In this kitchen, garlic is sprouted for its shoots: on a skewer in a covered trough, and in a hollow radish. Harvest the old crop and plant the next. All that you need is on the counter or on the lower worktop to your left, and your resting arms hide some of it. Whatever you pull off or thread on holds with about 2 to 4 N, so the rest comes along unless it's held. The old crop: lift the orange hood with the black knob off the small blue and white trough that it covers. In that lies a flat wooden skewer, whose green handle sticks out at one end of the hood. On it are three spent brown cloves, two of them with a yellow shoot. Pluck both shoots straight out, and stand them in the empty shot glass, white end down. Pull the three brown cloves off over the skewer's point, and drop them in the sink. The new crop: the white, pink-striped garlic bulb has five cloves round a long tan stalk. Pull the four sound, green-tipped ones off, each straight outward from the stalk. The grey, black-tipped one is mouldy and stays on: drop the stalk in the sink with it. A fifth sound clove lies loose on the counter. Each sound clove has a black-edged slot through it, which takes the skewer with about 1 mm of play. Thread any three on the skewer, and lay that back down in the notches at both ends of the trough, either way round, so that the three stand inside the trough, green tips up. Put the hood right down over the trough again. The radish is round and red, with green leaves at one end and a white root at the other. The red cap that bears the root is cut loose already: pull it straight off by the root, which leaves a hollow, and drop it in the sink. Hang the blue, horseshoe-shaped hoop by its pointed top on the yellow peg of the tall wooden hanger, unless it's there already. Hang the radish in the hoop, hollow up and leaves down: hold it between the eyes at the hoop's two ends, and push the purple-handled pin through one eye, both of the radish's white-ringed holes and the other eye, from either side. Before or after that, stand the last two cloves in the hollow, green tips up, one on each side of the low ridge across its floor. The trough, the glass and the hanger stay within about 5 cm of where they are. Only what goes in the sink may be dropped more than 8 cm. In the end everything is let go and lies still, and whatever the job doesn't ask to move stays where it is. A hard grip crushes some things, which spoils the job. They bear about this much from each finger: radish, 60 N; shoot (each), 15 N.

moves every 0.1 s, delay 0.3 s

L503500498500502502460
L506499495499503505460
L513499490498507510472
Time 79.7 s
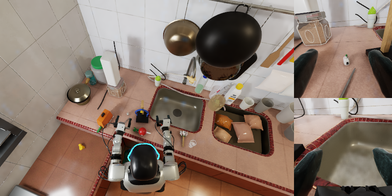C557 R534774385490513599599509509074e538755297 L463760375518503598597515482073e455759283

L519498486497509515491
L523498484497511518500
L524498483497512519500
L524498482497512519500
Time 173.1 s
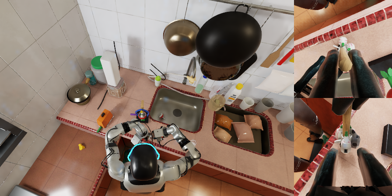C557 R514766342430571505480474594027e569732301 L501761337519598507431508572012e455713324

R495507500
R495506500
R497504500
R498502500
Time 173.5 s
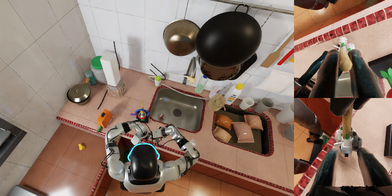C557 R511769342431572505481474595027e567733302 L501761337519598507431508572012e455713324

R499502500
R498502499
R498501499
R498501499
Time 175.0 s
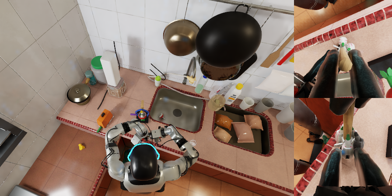C557 R511770342431572505481475595017e567734302 L501761338518598507431508572012e455713324

R509495500
R513493501
R515494501499503503490
R515497500497505506490
R512501499495509510490
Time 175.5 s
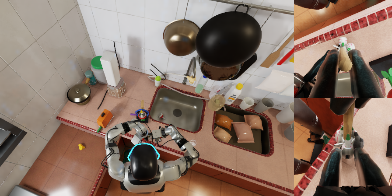C557 R512769342430572504480475595017e567733301 L502761337520598506431509572012e455713324

R510503500494511513490
R508504502494513515490
R507504503494514516490
R505505503494514516490
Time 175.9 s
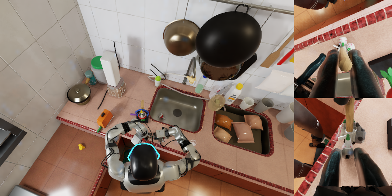C557 R516770341425566505489480597017e569734298 L501761338519598507431508572012e455713324

R504505504494514516490
R502506505495513516490
R502508504495512515490
R502506503497508509490
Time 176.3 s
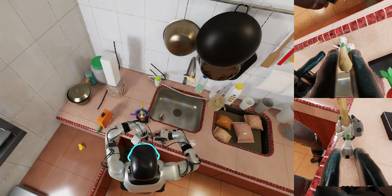C557 R518772341415551513508489599017e569738293 L501761338519598507431508572012e455713324

R502505502498505505490
R501506501499503503490
R501508500498503503490
R502508500498503502490
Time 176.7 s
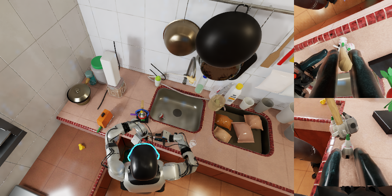C557 R518774342410539521521497598017e566742291 L501761338519598507431508572012e455713324

R502507499
R501507499
R501505499
R501504498
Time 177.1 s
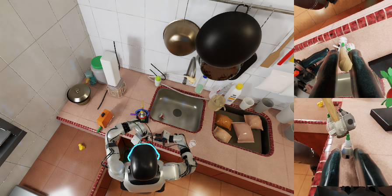C557 R518776343410536523525500597017e565744291 L501761338519598507431508572012e455713324

R501502498
R500502498
R500502498
R500502498
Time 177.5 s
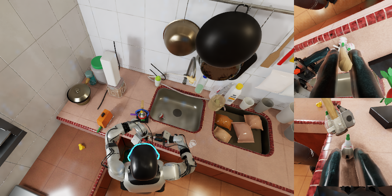C557 R518777343410535525526500596017e564744291 L501761338519598507431508572012e455713324

R500502498
hold
hold
hold
hold
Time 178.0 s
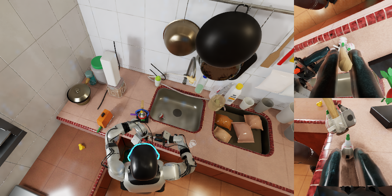C557 R518778343410536524526500597017e564744291 L501761338519598507431508572012e455713324

R501500500501500500514
R501500500501500500513
R501500500500500500509
R500500500
hold
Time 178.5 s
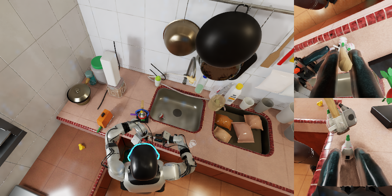C557 R518778342410536524525500597023e564744291 L501761338519598507431508572012e455713324

hold
hold
hold
hold
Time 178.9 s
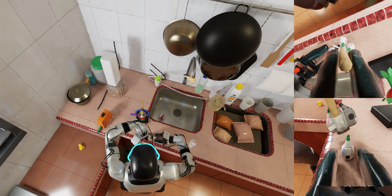C557 R518778342410536524525500597028e564744291 L501761338519598507431508572012e455713324

hold
R504497500
R508494498
R513488497501501500500 L500499502499498499490
R515484497502502500500 L500498503498496499490
R511483501503504499500 L501496506496491498490
R505484505504506499500 L502494509495486497490
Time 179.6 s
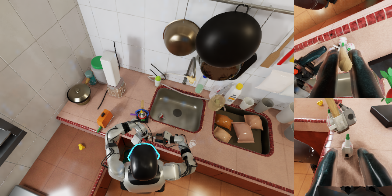C557 R520777342410537524526500597028e566743290 L501761338519598507431508572012e455713324

R501487508506508498500 L502493512494482496490
R499488508506509497500 L502493513493480495490
R498489509506509496500 L502493513493480495490
R498490509506509496500 L502494513493479495490
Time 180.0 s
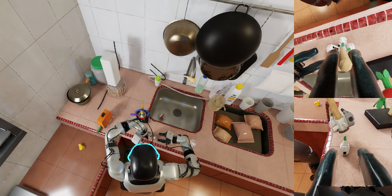C557 R524772342412537529530496595028e569740287 L502760340521598504423514563012e455712324

R498491509506509496500 L503494513493479495490
R498491508506509495500 L503495513492479495490
R498491508506509495500 L503495513493480495490
R498492508506509495500 L504496513493480495490
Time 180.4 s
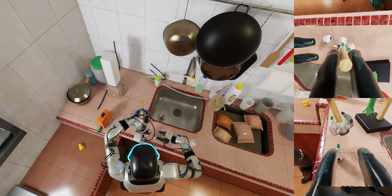C557 R523769344416538540539490592028e571738284 L502758343525597502413522544012e454711324

R498493508506509495500 L505497512493480494490
R498494507506509494500 L505499511492479494490
R498495506506509494500 L506500509492479494490
R499496506506509494500 L505499510493479494490
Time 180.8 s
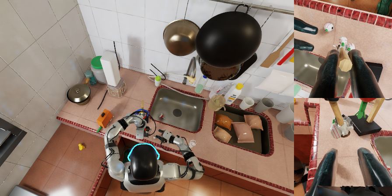C557 R521766347424539552549481585028e572737282 L503757348531595501406531516012e454711324

R499497506505508494500 L506498509493479494490
R499499505505508494500 L508498508493480493490
R498501504505508495500 L510498506493480492490
R498500504505508495500 L509498506493480492490
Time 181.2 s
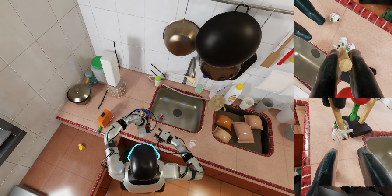C557 R520764349433540562556473578028e572737281 L504757352537593501408537489012e454713324

R499502503505507494500 L510497506493480493490
R500503503505507494500 L511497505494481493490
R500502502504505496500 L508497503496487495490
R500502502503505496500 L508497502496487494490
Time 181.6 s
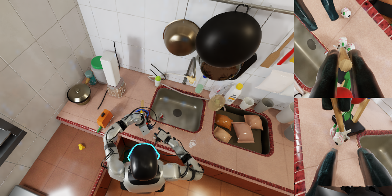C557 R520764350442540571561465571028e572738281 L506758354543590504417541463012e452714324

R500502502504505496500 L508497503495485494490
R499502502503504496500 L508497503495487494490
R500501502503503497500 L507497502497490496490
R500501501502502498500 L505497501499495497490
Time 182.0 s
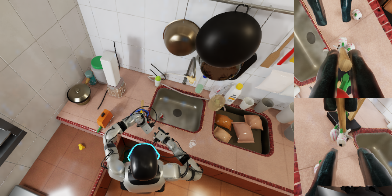C557 R520765351449540576564459565028e571740281 L508758356547588507428543446012e452715323

L504497500
L503497500
L503496500
L503497500
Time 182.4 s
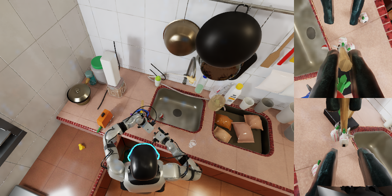C557 R520766352453540579565456562028e570741281 L510758356549587509436543437012e451716323

L502498500
hold
hold
hold
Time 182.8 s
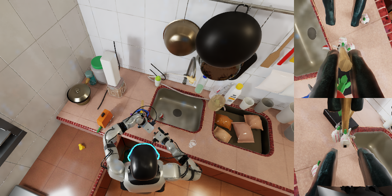C557 R520766352453539579565455561028e570741281 L510757356550586509436544436012e451716323

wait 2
R497501504
R495503508
R494506511
R496507510
R496507509
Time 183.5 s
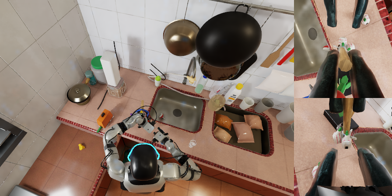C557 R519766352452539579565455561028e569742281 L510757356551586509437544437012e451716323

R497506508
R497505507
R497504507
R497503506
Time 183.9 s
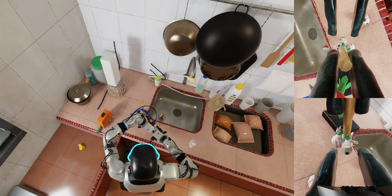C557 R517767356453539579566455561028e567744284 L510757356551586509437544437012e451716323

R498502506
R498501504
R499500503
hold
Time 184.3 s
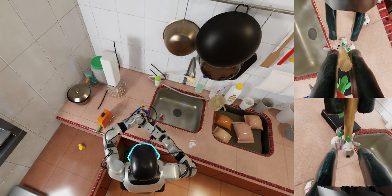C557 R516769357453539579566455561028e566745286 L510757356551586509437544437012e451716323

hold
hold
hold
hold
hold
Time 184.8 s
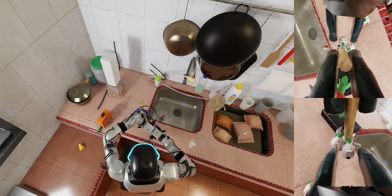C557 R515769358453539579565455561028e565745287 L510757356551586509436544437012e451716323

hold
R500500500500500501481
R500500500500500501481
R500499500500500501491
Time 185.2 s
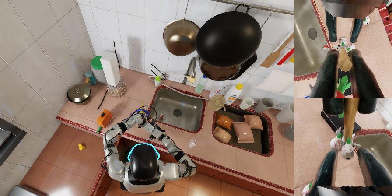C557 R515769358453539579565455561028e565745287 L510757356551586509437544436012e451716323

R500500500500500501493
R500499500500500501493
R500499500500500500493
R502500498
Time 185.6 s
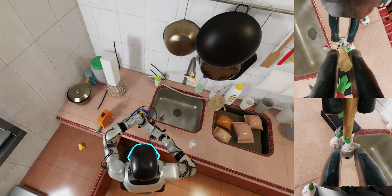C557 R515769358453539579565455561017e565745287 L510757356550586509437544436012e451716323

R503500496
R506500493
R509501490
R512502488498498502490 L499500502
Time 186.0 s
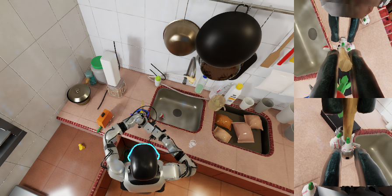C557 R516769358453539579565455561017e565745287 L510757356550586509436544437012e451716323

R513501487496496503490
R515501486493493505490
R516501486490490507490
R516501484487489508490
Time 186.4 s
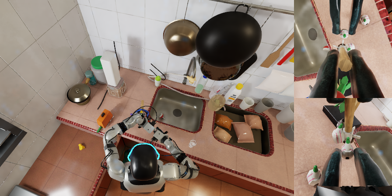C557 R519770355452540578565456562017e567744283 L510757356551586509436544437012e451716323

R516501483486488508490
R513503482485488508490
R511504482485489508490
R507503488490494505490
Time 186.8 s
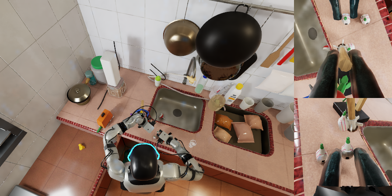C557 R524771349439546565558471576017e572738280 L510757356550586509437544436012e451716323

R505505490491495504490
R503507490491494503490
R504508490491494503490
R503509492493496502490
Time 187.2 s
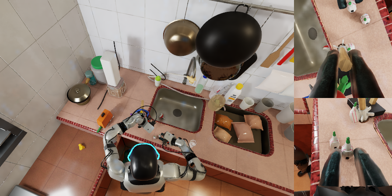C557 R527772343429550550550487585017e574735280 L510757356551586509437544437012e451716323

R502509495495498502490
R501509497497499502490
R502508498497499501490
R503508499
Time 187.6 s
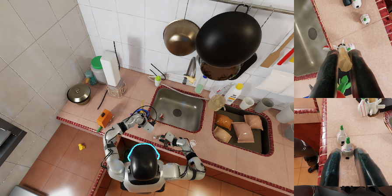C557 R527774340424551539544497590017e574735281 L510757356550586509437544437012e452716323

R502508499
R502506499
R502503500
R503502500
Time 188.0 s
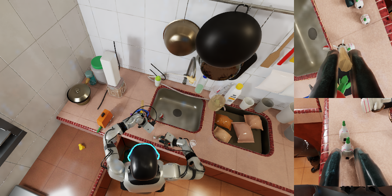C557 R527777339422551537542500591017e573736282 L510757356550586509436544437012e452716323

R502502500
R502501500
R502501500
R502501500
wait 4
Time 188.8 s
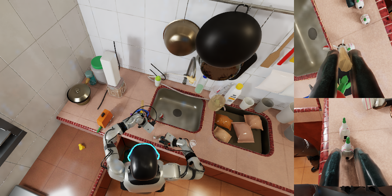C557 R527778339422551537542500591017e573737282 L510757356550586509436544437012e452716323

hold
R500500500500501500514
R500500500500501500513
R500500500500500500508
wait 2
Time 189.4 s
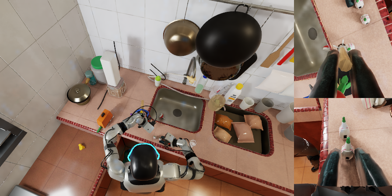C557 R528778339423552537543500590024e573736282 L510757356550586509436544437012e452716323

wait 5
R503496498
R506493497
R509485496502501500500 L499500499499498499490
R509480496503502500500 L499499499499497498490
R504479498507504500500 L497498497497492495490
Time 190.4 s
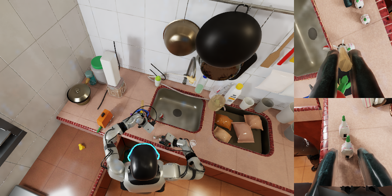C557 R529778339423552536543500590028e573736281 L510757356550586509436544437012e451716323

R497481502509506500500 L496499495495487493490
R491484505512508499500 L495499494493483491490
R488485507513508497500 L495499493493482490490
R486488507513508496500 L494499493493481489490
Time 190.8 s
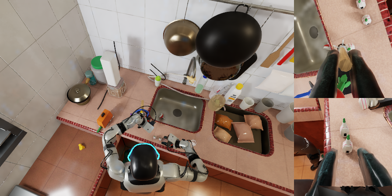C557 R531773336425552541546497589028e576731278 L509756356552584511442545433012e449716323

R486490506512509496500 L495498493493481489490
R485492506512509496500 L495498494493482490490
R484493506512509496500 L495498494493482490490
R483496506511508496500 L494499495494481490490
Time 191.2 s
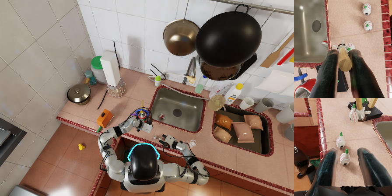C557 R527768338431547555554483582028e576731274 L507756354559579518464546419012e443719320

R483497505511508496500 L493500495494481490490
R483499506511508496500 L493500496494481490490
R482500505511508496500 L493501496494481490490
R482501505510508496500 L493501496494482491490
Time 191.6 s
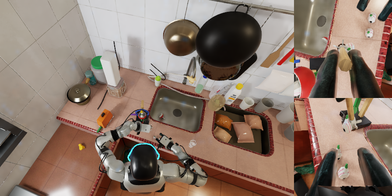C557 R522766341440540569562470572028e574735273 L506756353563573527489543410012e439722316

R484502504509507496500 L493502497495484492490
R488502502507505497500 L495501498496488494490
R490502501506503497500 L497502497496490495490
R490502501506503497500 L497502497497491495490
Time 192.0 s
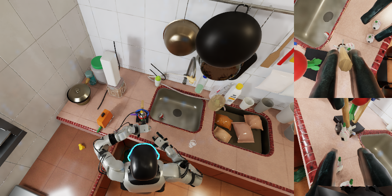C557 R516766343449532580569460561028e570741274 L503756352564567537515536408012e437727313

R490502501506503498500 L496503497497491495490
R491502501505503498500 L497503497497492496490
R491501501504503498500 L498503497497493496490
R491501501504503498500 L498503496497494497490
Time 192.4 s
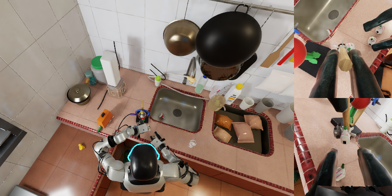C557 R513767345454528584570453554028e566745274 L502756351563564543530531410012e436731311

R494500499503501499500 L498503497498496498490
R496500498 L499503497e502508497
R496499498 L500503497e502507497
R496498498 L500503497
